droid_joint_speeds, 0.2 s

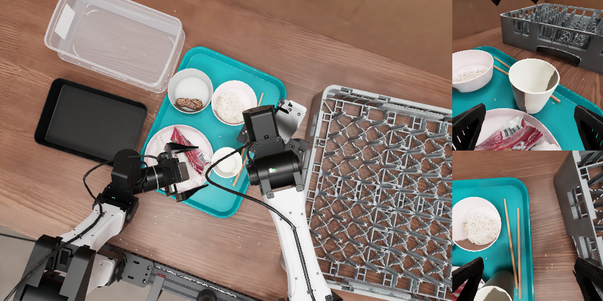R joints 33 123 117 -68 14 39, 437 -16 172, 40 -4 -92, -12 -99 -1, 93. L joints 2 91 18 39 54 26, 305 126 98, 53 -79 -32, -82 -57 6, 93. Camera 318 55 1034, 5 2 -100, 34 -94 0

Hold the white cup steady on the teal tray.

[-0.05, 0.60, 0.91, -0.90, -0.15, -0.03, 0.00, -0.01, -0.01, -0.03, 0.11, -0.02, -0.05, 0.00]
